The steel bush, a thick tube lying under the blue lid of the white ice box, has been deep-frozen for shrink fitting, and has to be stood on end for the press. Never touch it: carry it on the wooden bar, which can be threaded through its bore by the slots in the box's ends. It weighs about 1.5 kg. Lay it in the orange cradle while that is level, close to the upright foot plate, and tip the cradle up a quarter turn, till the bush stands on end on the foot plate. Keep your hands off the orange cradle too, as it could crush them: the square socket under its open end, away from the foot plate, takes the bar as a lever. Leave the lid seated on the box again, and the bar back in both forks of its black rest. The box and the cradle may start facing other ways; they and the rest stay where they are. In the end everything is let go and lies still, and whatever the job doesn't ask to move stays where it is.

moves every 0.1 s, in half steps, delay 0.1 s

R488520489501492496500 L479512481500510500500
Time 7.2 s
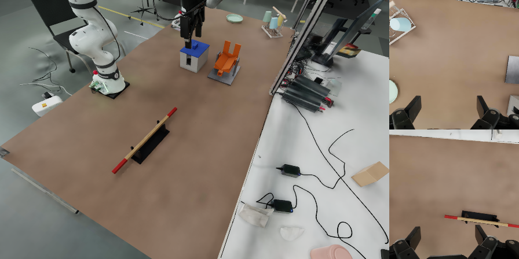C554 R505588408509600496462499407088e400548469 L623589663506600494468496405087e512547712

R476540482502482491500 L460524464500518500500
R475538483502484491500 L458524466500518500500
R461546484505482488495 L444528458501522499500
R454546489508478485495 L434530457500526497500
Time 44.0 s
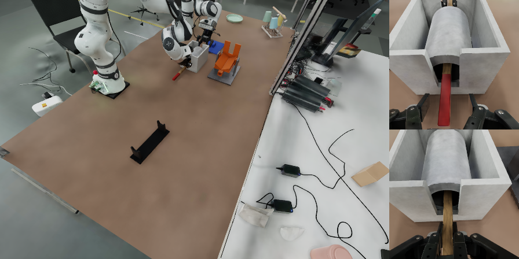C554 R498704542530577557589500454017e422558486 L524703595468570437411501546065e514555684

L504512498
L504502498
L503496500
L501492501
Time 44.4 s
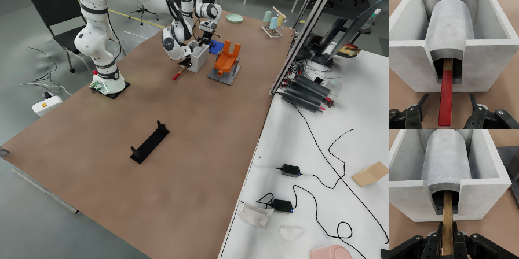C554 R498704542530577557589500454017e422558486 L524706595468571438411500546065e515557681

L500494503
L500494503
L500494503
L500494503
L499494504
L497494503
L497492503
L497492503
L497494503
L499494504
L498496506
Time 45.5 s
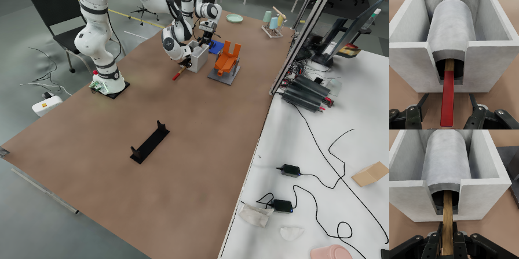C554 R498704542530577557589500454017e422558486 L525705594468571438411500546065e515557681

L498498506
L497498503
hold
hold
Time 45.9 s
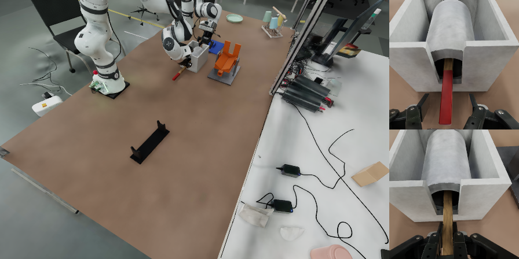C554 R498704542530577557589500454017e422558486 L524705595468572438411500546065e515557682

hold
hold
L499500499500502500460
L499500499500502500460
L499500499500500500460
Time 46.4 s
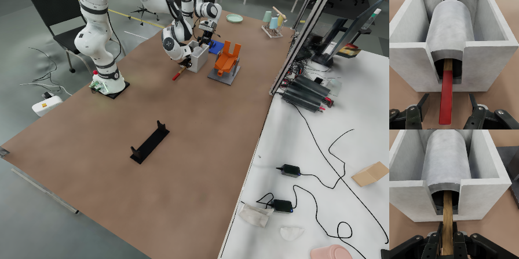C554 R498704542530577557589500454017e422558486 L524705595468571438411500546049e515557682

L500502500500500500460
L501502499500500500466
L501502499500500500475
L500502500500500500483
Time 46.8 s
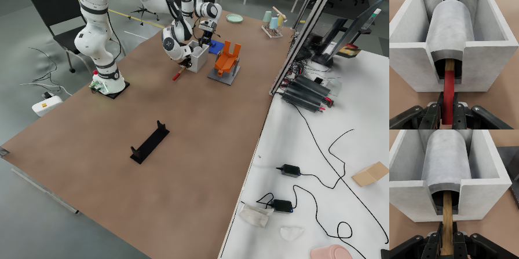C554 R498704542530577557589500454017e422558486 L524705595468571438411500546017e515556682

L500502500500500500483
L500502500500500500483
L500502500
L500502500
L500502500
hold
L500502500
L500500500
L500502500
L500502500
R500478500 L501478499
R499456501 L501454499500502500490
R497432503 L503428497
R495410503 L503406497
R486386504 L496382499
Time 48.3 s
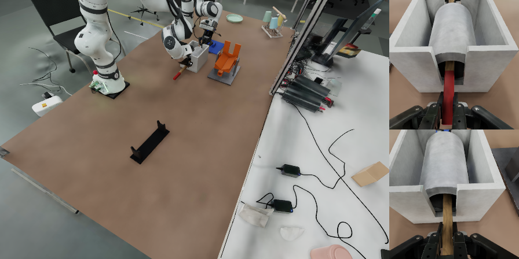C554 R499701542529577556588501453017e420557487 L526702595468572438411500546017e513555684

R480370504 L490368499
R479354503 L489350498
R483334501 L493332496
R483322501505498491490 L490322496
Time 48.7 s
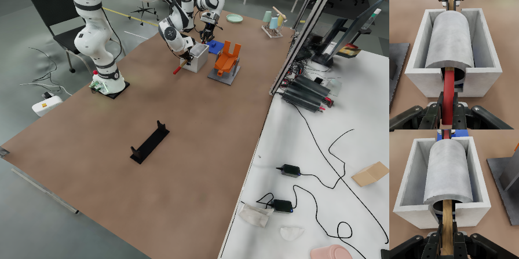C554 R499688542528578557588502453017e409551488 L526688595468573439411499546017e507549694

R483358501505498491490 L490358496
R483356501508498488490 L490358496
R489354498512498489490 L494356492
R497342492513500488490 L502344486
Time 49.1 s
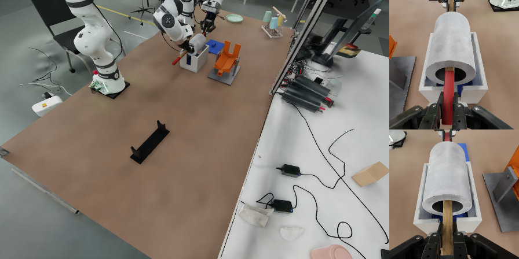C554 R498670542529575559588502453017e392546491 L525670595468572439412500547017e497545708

R528346466516498485490 L528350463497496500490
R553356443516498485490 L552362442496494499490
R569392428516498485490 L568400426496494499490
R580424421516498488490 L579436420497494500490
